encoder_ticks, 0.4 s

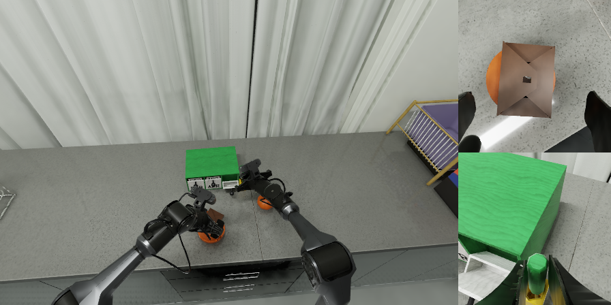R joints 13 101 -71 63 10 -66, 492 -126 107, 79 37 -50, 43 -90 1, 15. L joints -46 90 -85 4 62 -19, 286 21 142, 38 -28 -88, -53 -84 4, 86. Camera -50 -27 854, 66 -4 -75, -7 -100 0
2196,3194,1238,2769,2165,1296,15,1523,3069,1084,2098,2752,1828,86

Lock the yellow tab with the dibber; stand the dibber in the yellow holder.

2196,3192,1240,2784,2172,1286,0,1520,3066,1082,2133,2744,1823,86
